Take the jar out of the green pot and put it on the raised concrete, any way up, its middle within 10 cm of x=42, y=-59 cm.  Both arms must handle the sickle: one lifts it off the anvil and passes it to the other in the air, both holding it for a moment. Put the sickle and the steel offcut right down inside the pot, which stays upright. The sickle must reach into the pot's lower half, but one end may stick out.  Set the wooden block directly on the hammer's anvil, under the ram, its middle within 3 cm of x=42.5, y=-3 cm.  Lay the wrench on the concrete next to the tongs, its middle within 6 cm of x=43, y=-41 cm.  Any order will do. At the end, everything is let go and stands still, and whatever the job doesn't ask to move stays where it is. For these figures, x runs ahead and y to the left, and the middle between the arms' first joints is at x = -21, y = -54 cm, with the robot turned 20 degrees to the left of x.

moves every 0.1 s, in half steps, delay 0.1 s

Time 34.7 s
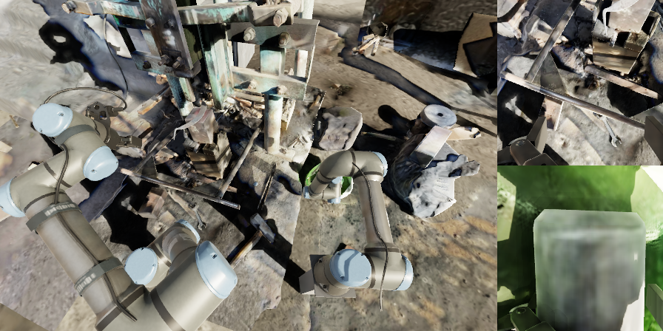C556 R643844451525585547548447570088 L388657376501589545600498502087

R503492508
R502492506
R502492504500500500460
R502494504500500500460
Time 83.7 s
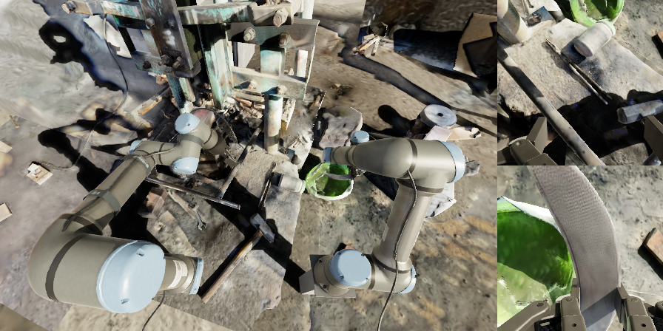C556 R648778411521597486504485401031 L481698392544588518544496410087

R511504489
hold
hold
hold
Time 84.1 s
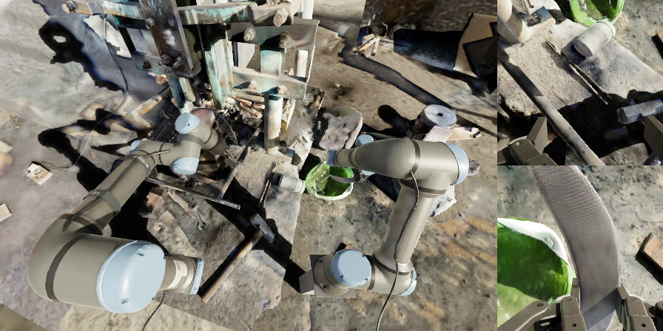C556 R652780408522596486501485401031 L481698392544588518544496410087

R503510510
R511536543502498494490
R520576585505498488490
R524614617509496483490
R525646629511496481490
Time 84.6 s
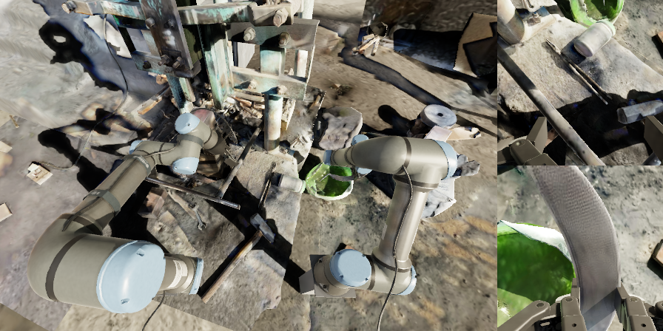C556 R654788418527596488501487401031 L481698392544588518544496410087

R525666627511494481490
R519672609511496481490
R514662585509496483490
R508632558507496485490
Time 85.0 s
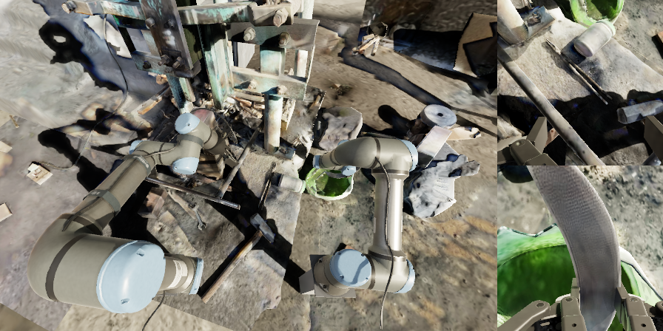C556 R659818440538592495503494400031 L481698392544588518544496410087

R504588534505498490490
R501538514
R498510504
hold
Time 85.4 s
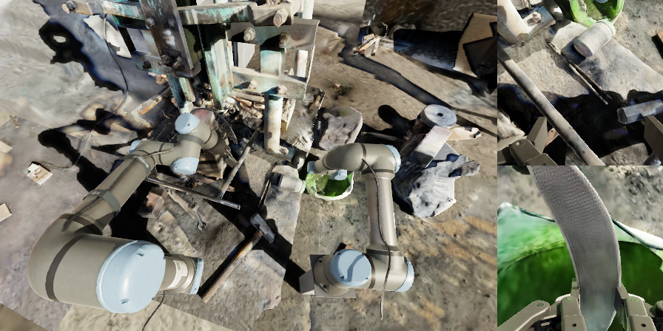C556 R660832446544590499504497400031 L481698392544588518544496410087

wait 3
R500502500
R500504500
R500506500
R500506500
R500506500
R500506500
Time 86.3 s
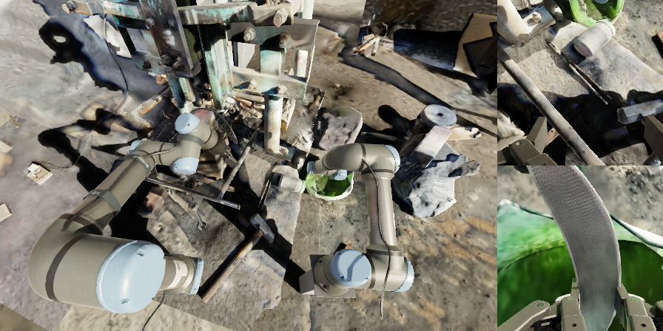C556 R660833446544590499504497400031 L481698392544588518544496410087

R500506500
R500506500
R500506500
R500506500
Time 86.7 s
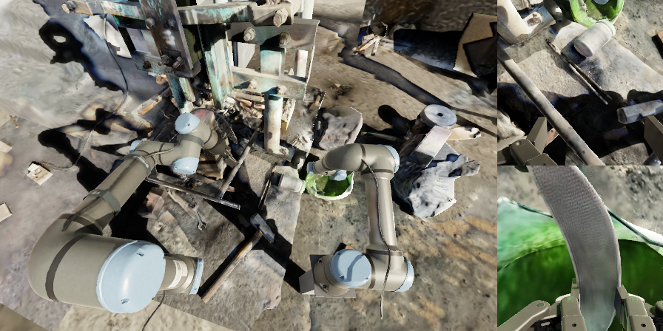C556 R660834446544590499504497400031 L481698392544588518544496410087

R500506500
R500506500
R500506500
R500504500
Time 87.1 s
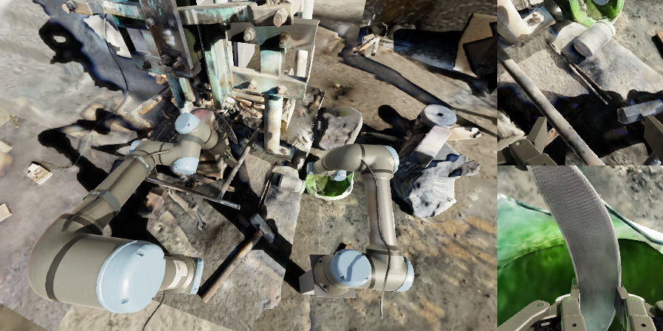C556 R660835446544590499504497400031 L481698392544588518544496410087

hold
hold
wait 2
R500500500500500500529
R500500500500500500529
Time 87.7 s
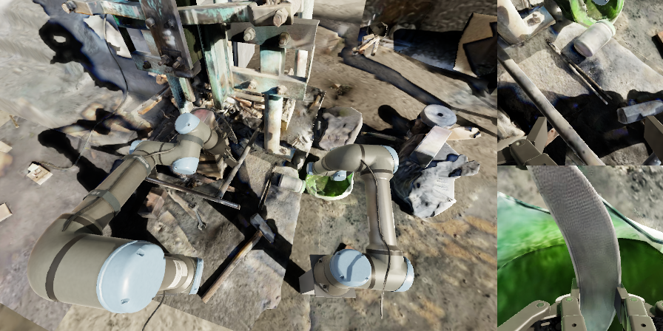C556 R660835446544590499504497400031 L481698392544588518544496410087

R500500500500500500529
R500500500500500500522
R500496500500500500510
R498494500
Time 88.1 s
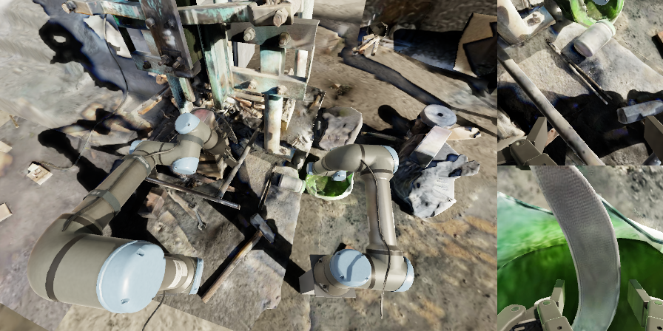C556 R660835446544590499504497400060 L481698392544588518544496410087

R496486500
R496478500
R496478500
R498484502
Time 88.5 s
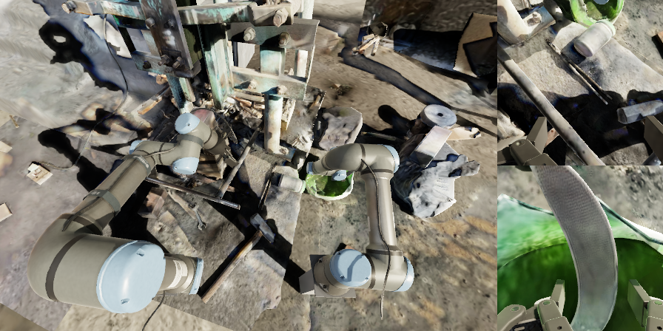C556 R659833446544590499504497400060 L481698392544588518544496410087

R498490502
R500492502
R500494502
hold
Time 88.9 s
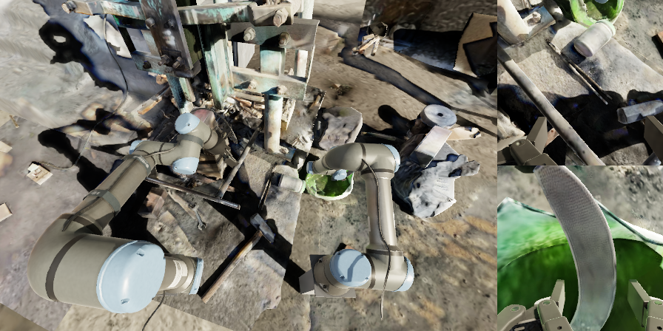C556 R659832446544590499504497400060 L481698392544588518544496410087

hold
hold
R484456523504502496500
R450378562513508491500
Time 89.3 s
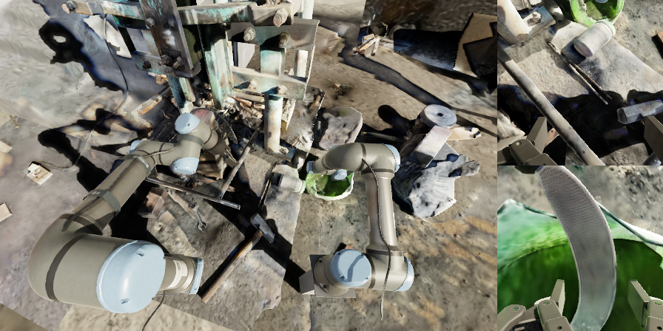C556 R659831446544590499503497400060 L481698392544588518544496410087

R437346574517510489500
R457398547512506493500
R489470513
hold
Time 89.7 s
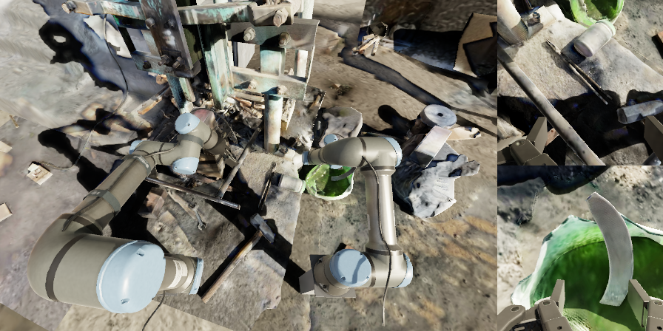C556 R650811456548587504499505400060 L481698392544588518544496410087

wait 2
L492504505500496498500
L471516514494486498500
L436532524488470497500
L400550535480452495500
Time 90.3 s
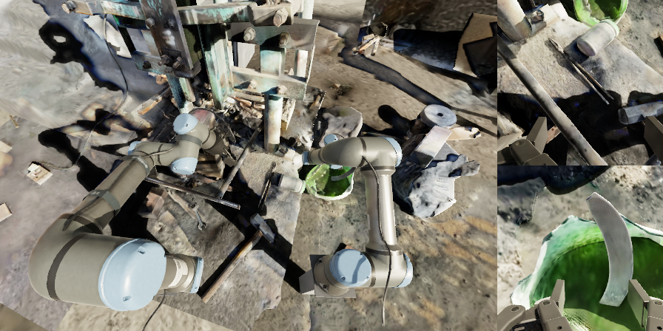C556 R650811456548587504499504400060 L477700394544588519549494413087

L366566539473436492500
L342576537467424488500
L320586528465414484500
L306592513463404482500
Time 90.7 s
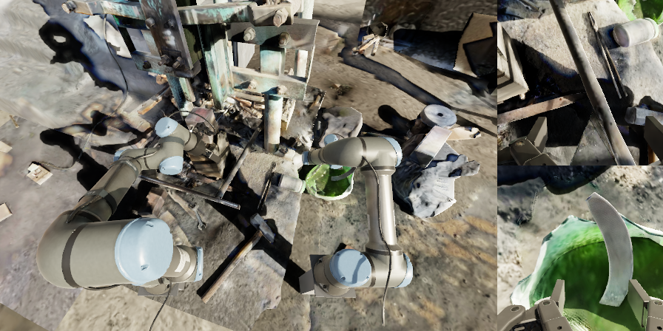C556 R650811456548587504499504400060 L452712401541589521579477443087

L297594496461396481500
L298594476458392477500
L303594457460390473500
L315592438462388471500
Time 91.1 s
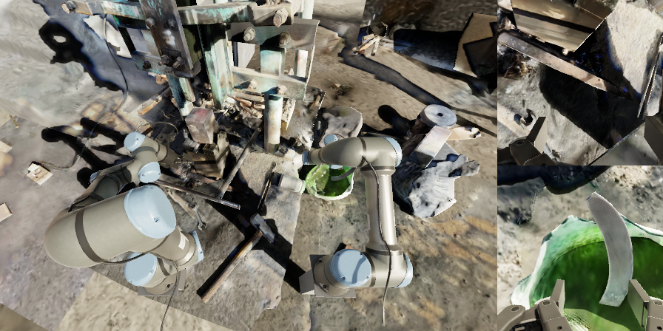C556 R650811456548587504499504400060 L415729399537589524591459510087

L331586425464388470500
L350578416466392468500
L374570412470398468500
L396562413474406468500
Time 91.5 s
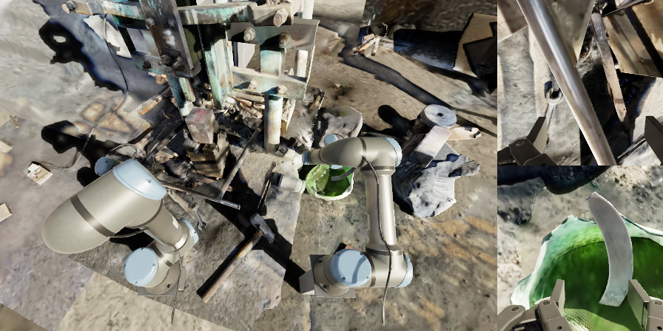C556 R650811456548587504499504400060 L384744386536589530551455574087

L416554417476416472500
L435544428480428473500
L454534441485440479500
L469524456491454483500
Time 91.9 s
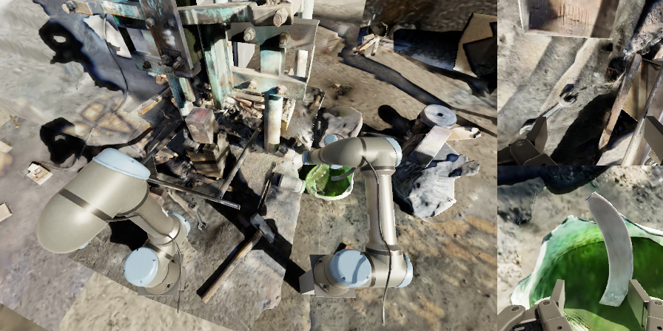C556 R650811456548587504499504400060 L369754371534587535498463593087

L482514473495472490500
L493506488498490496500
hold
hold
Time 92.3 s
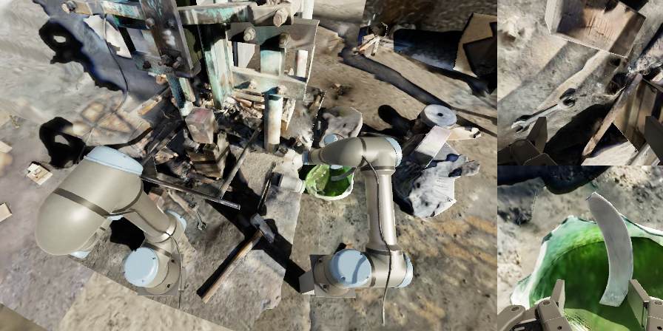C556 R650811456548587504499504400060 L365756366533586538480467592087

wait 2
L498502502500498498500
L493506509500494498500
L485512515500488498500
L476518524500482500500
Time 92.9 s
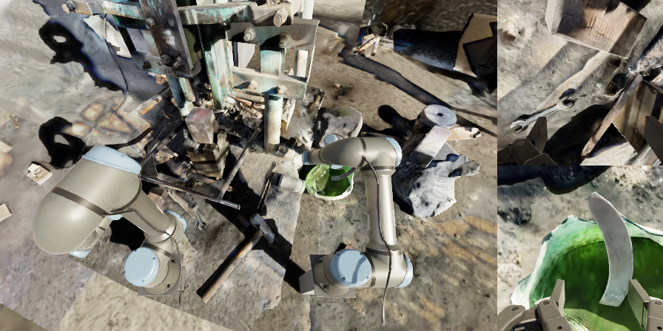C556 R650811456548587504499504400060 L365757367533586539478467592087

L470522532498476498500
L465528538500472498500
L463534545500468496500
L463538547502464494500
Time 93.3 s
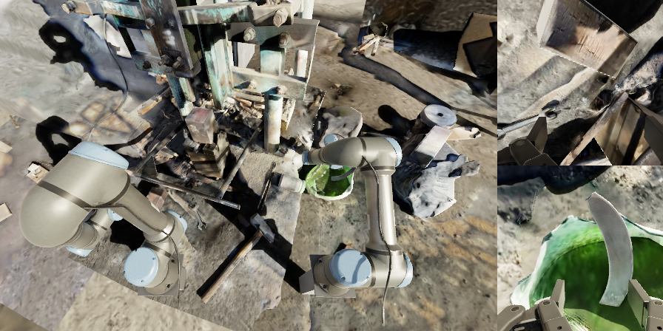C556 R650811456548587504499504400060 L359762373528586543464468588087

L465540552501460492500
L467542552503460492500
L474546554505458490500
L480546554507458487500
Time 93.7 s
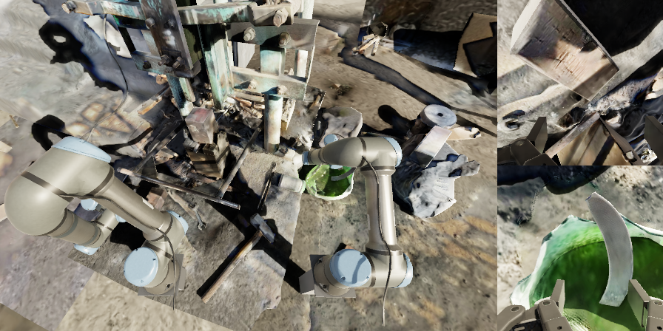C556 R650811456548587504499504400060 L352769383520584550442469575087

L485546551509458485500
L493544549509460485500
L501542544511462483500
L509538541511464483500
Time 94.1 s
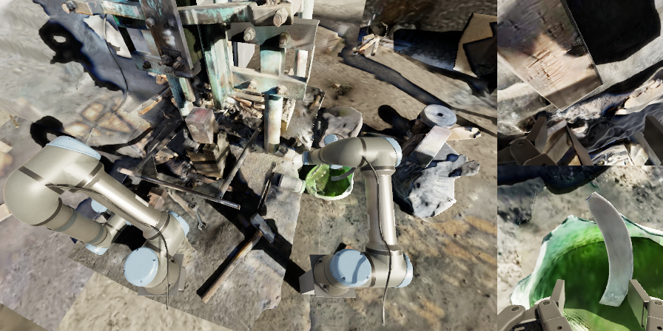C556 R650811456548587504499504400060 L350777392512580559422471555087

L514536535511468481500
L520532531511470481500
L522528525511472481500
L523524520511476483500
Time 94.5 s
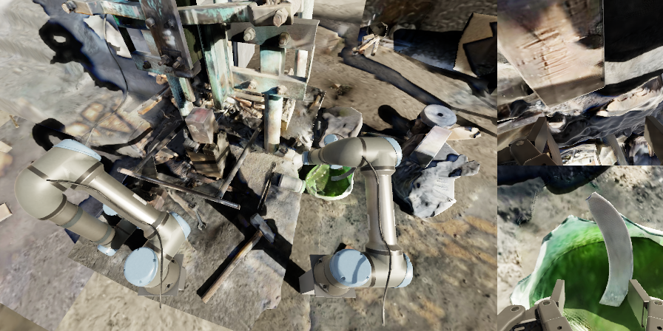C556 R650811456548587504499504400060 L352784398508574567409478535087

L523520514509480485500
L521516511507486489500
L517512507505490492500
L510508505504494494500
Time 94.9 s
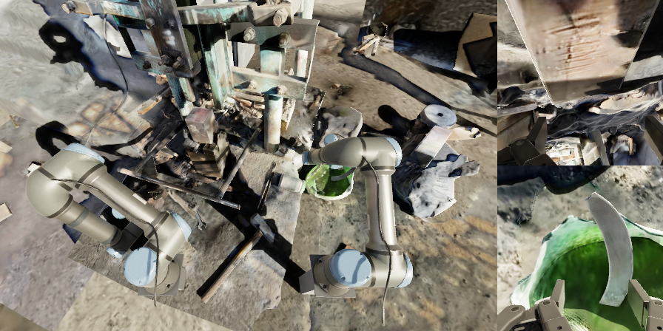C556 R650811456548587504499504400060 L356787401506570572404484523087

L504504504
L502500502
hold
hold
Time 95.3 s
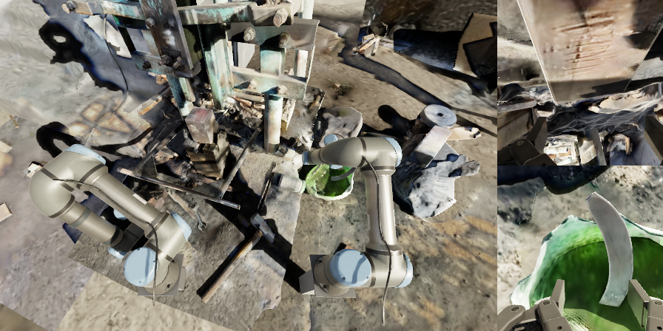C556 R650811456548587504499504400060 L357788402506569573403486521087

hold
L500504500
L500510500
L498518498500500498500
L498524498
L496518498
L498518498500500498500
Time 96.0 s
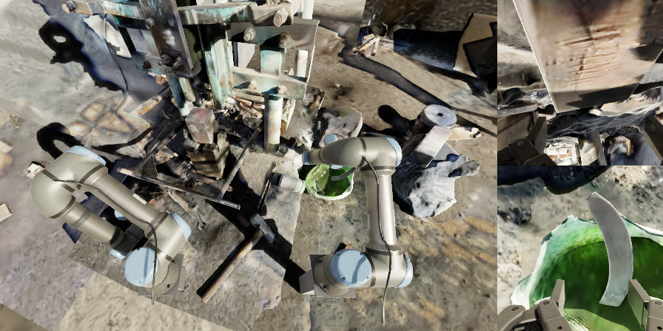C556 R650811456548587504499504400060 L357791401507569572403487521087

L496516498
L498518498
L498514500
L496512500
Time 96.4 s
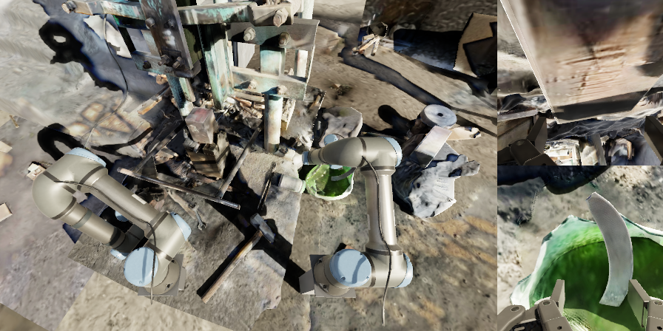C556 R650811456548587504499504400060 L357794401507569572403488521087

L494512502
L492510503
L490508503498500498500
L494508500498502494500
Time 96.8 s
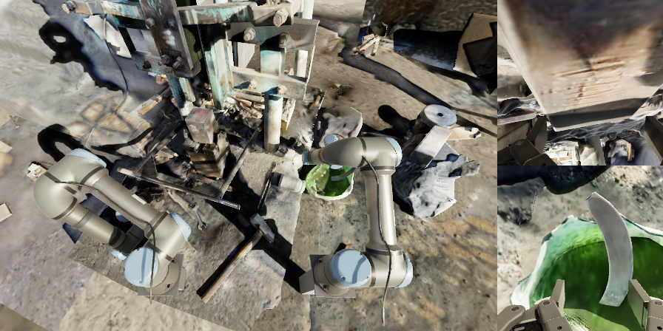C556 R650811456548587504499504400060 L356796402507569572403488521087

L494508500498502494500
L496504500
L496504500500498496500
L496506500
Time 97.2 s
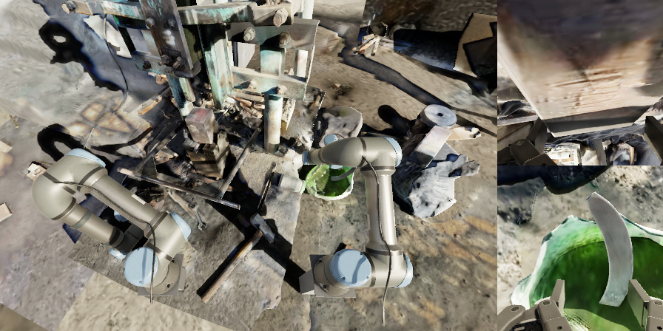C556 R650811456548587504499504400060 L356797402510569571403492522087

L496506500500500494500
L498508500
L498506500
L498506500
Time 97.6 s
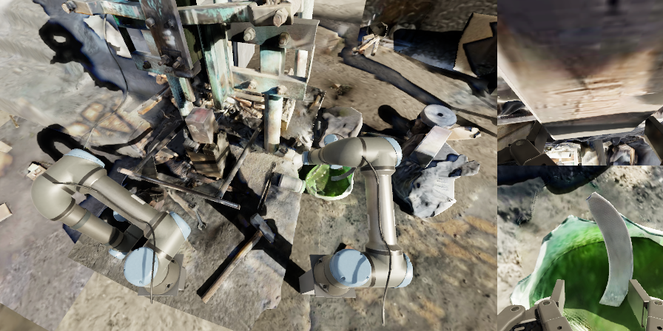C556 R650811456548587504499504400060 L356798402512569571403495522088

L498506500
L498504500
L498506500500500498500
L498506500
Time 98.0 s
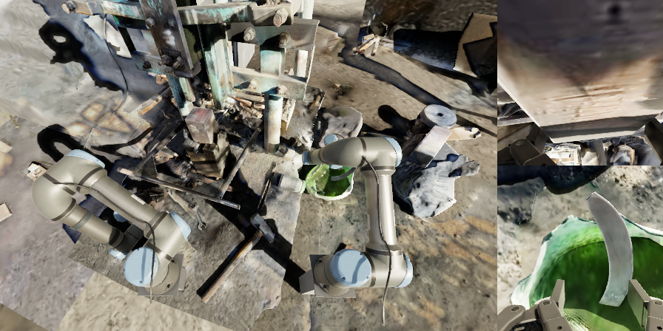C556 R650811456548587504499504400060 L356799402512569571403495522088

L498508500
L498506500
L498506500498498498500
L498506500
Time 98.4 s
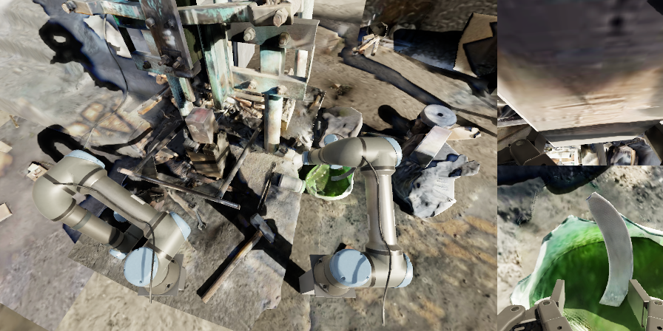C556 R650811456548587504499504400060 L356800402513569571403496522087

L498506500
L498504500
hold
hold
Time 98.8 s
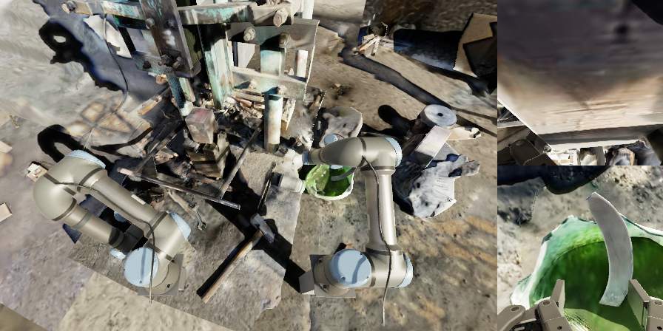C556 R650811456548587504499504400060 L356801402513569571402497521088

hold
hold
L498500500500500500460
L500500500500500500460
L500500500500500500460
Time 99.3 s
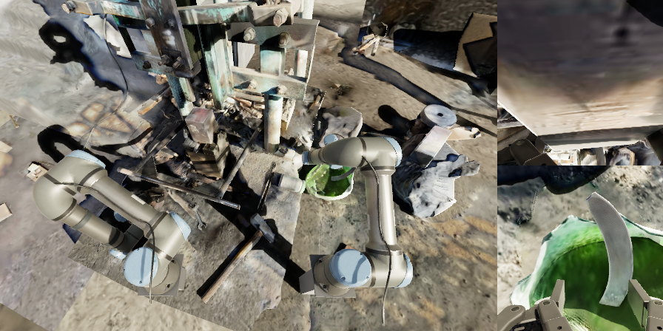C556 R650811456548587504499504400060 L356801402513569571402497522087

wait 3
L500496498
L500492496
L499484490
L497476488
L497470484
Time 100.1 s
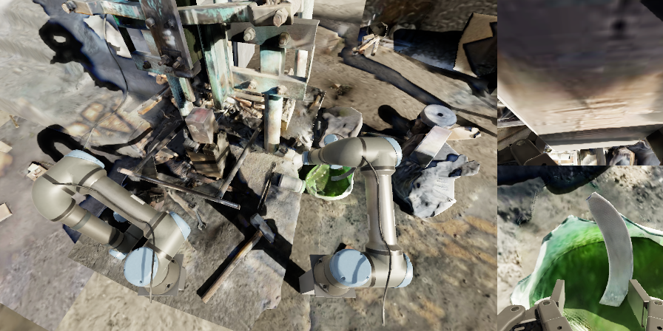C556 R650811456548587504499504400060 L356800401513570570402497522087

L497468486
L497470484
L497470484
L497472482
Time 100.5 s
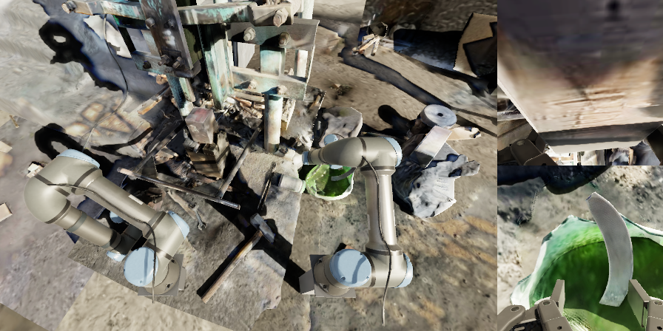C556 R650811456548587504499504400060 L355795398513570570402497522087

L497472482
L497474480
L497474480
L497478484
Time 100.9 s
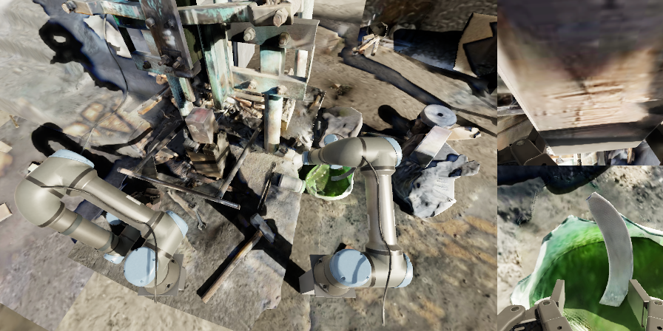C556 R650811456548587504499504400060 L355791394513570570402497522087

L497482488
L500490494
L500494498
L500496502
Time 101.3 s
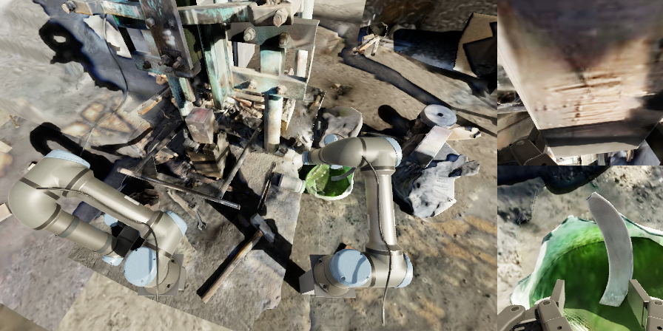C556 R650811456548587504499504400060 L354788392513570570402497522087

L500496502
L500496502
L500496502
hold
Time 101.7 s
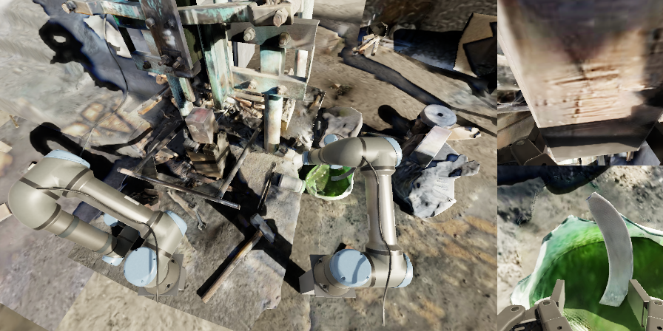C556 R650811456548587504499504400060 L354788392513570571402497522087

hold
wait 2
L498498498
L486490497
L468480494500498500490
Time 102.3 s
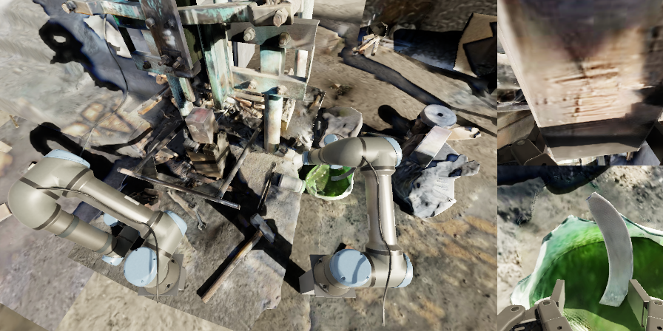C556 R650811456548587504499504400060 L354788392513569571402497522087

L447468490500494500490
L433458485498492500490
L422446477498492500490
L416436472498492502490
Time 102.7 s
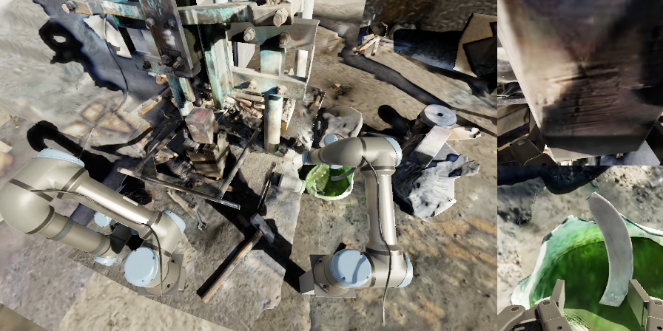C556 R650811456548587504499504400060 L345782390511570571402498518087

L413426464498490502490
L415418458498488500490
L420412449498488500490
L428408445498488500490
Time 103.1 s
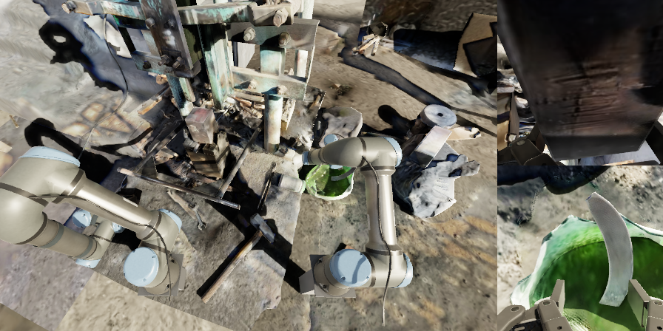C556 R650811456548587504499504400060 L330768383507571570401498512087

L436404440498490500490
L446404438498490500490
L458406439498490500490
L470410442498490500490
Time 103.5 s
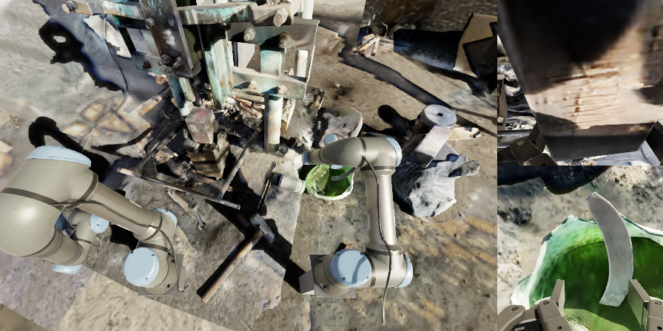C556 R650811456548587504499504400060 L319750372503571570400499505087

L478416445498490500490
L487426449498490500490
L493438456498492500490
L498450466500494500490
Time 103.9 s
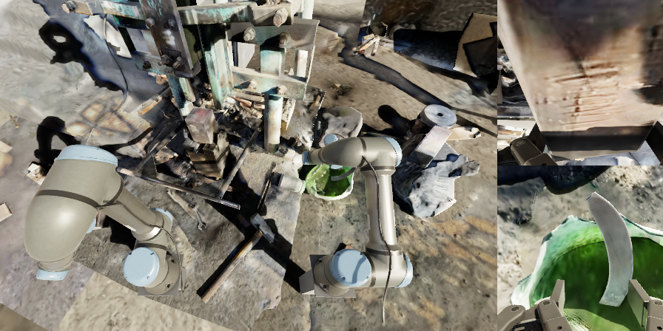C556 R650811456548587504499504400060 L317736363499572569400499499087

L498462474
L499476484
L497488492
L498496498
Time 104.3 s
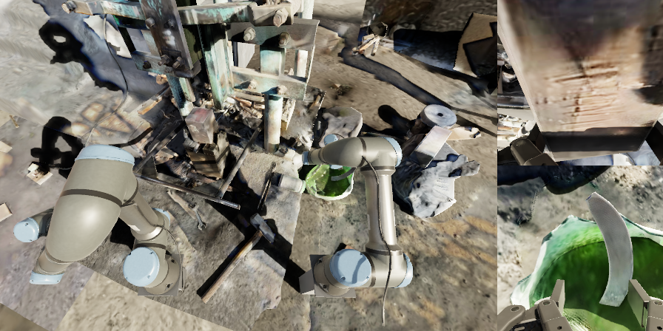C556 R650811456548587504499504400060 L317729359498572569400499497087

L496498498
L496498498
hold
hold
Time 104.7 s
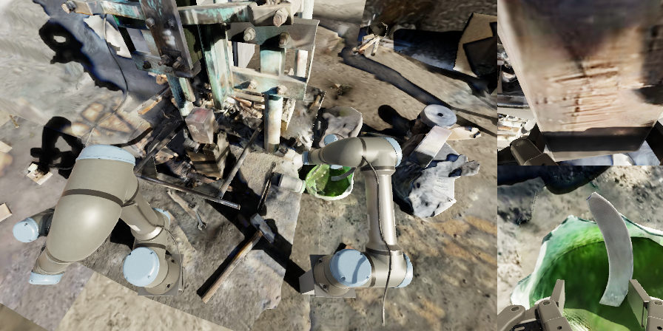C556 R650811456548587504499504400060 L317729358497572569400499497087

L500500504
L503494520498502500490
L507488546496506500490
L513478571494510500490
L522472595494514498490
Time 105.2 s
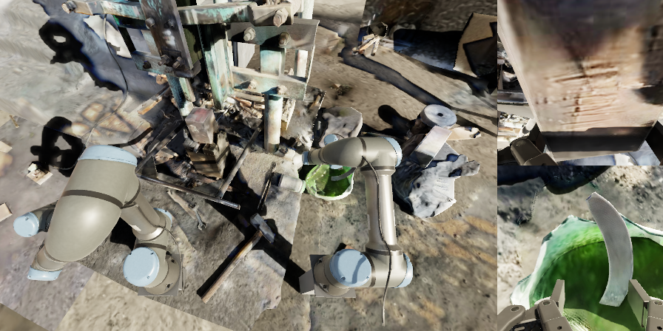C556 R650811456548587504499504400060 L317727363499573568400499499087

L534464618494516498490
L550460639494518498490
L567452658494520500490
L590446672496520502490
